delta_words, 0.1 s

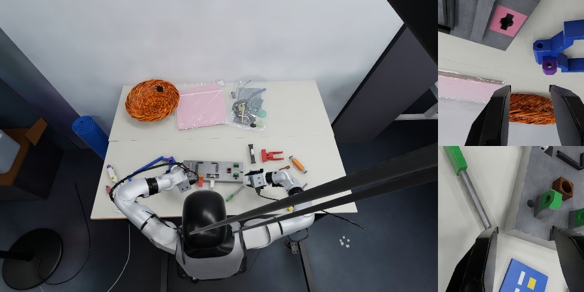R 114 976 372, -77 62 16, -18 -44 88, 40. L -196 940 421, -16 80 58, -92 9 -38, 28. Camera 1046, -1 87 49, 100 2 0

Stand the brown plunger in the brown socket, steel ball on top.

R right 18 away 8 cw 1 tipright 8 L left 33 up 12 away 10 tipnear 1 ccw 7 tipright 4 close 1
